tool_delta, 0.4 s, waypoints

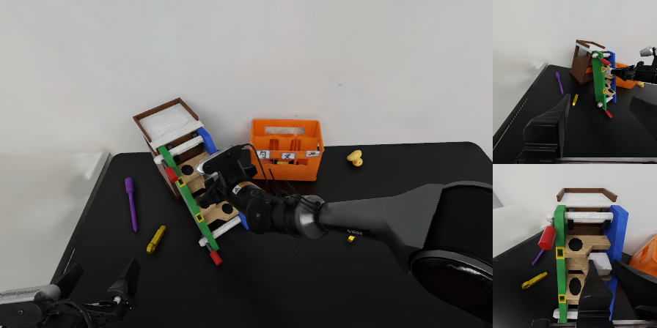R -97 467 374, -55 42 72, 80 1 61, 31. L -253 427 147, 5 33 94, 99 -17 1, 100. Camera 628, -3 76 65, 100 4 0

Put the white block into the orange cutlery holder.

R502499492500501499494 L500500500
